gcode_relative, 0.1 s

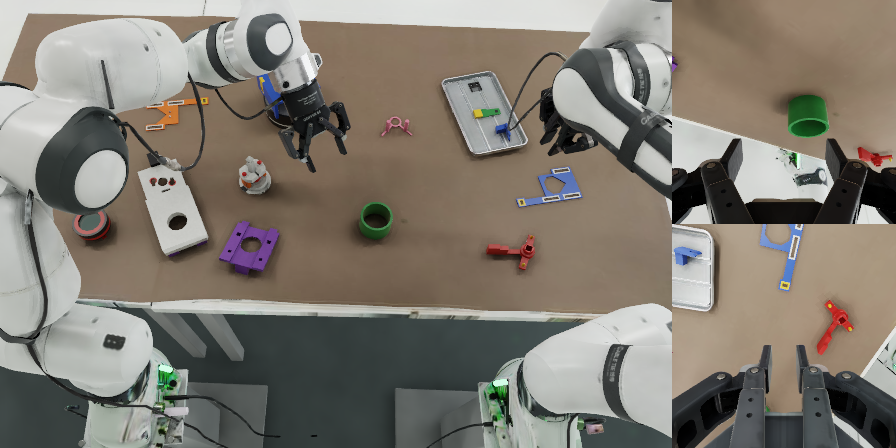R 385 -385 246, 1 0 -100, -91 -41 0, 24. L 406 25 134, -51 -37 -77, 59 -81 -1, 73. Camera -181 9 1031, 44 0 -90, 3 -100 2

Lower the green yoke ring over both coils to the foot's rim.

T1 G91 G1 X0.0 Y0.0 Z0.0 A0.0 B0.0 C0.0 S24.0
T2 G91 G1 X-4.1 Y-8.2 Z-6.8 A-0.5 B0.3 C-0.5 S72.9
